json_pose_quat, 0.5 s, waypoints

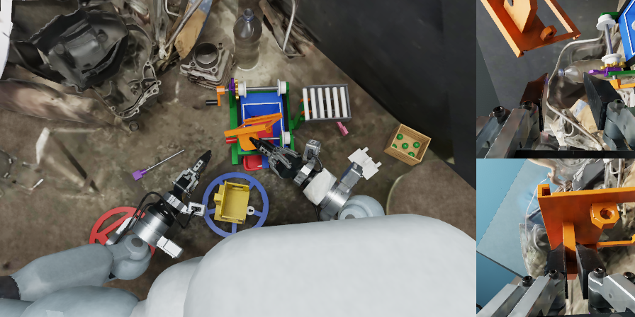R 335 -10 336, 67 74 -4, 47 -46 -75, 10. L 317 102 286, 75 -65 -6, -3 6 -100, 32. Camera 104 48 1194, 22 -2 -98, -9 -100 0
{"right": {"position": [0.335, -0.010, 0.336], "rotation": [0.517, -0.720, 0.007, -0.462], "gripper": 0.010}, "left": {"position": [0.317, 0.102, 0.286], "rotation": [0.292, -0.294, 0.666, -0.620], "gripper": 0.032}}

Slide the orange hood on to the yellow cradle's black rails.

{"right": {"position": [0.293, -0.009, 0.302], "rotation": [0.459, -0.758, -0.163, -0.434], "gripper": 0.000}, "left": {"position": [0.287, 0.151, 0.237], "rotation": [0.233, -0.306, 0.778, -0.497], "gripper": 0.031}}
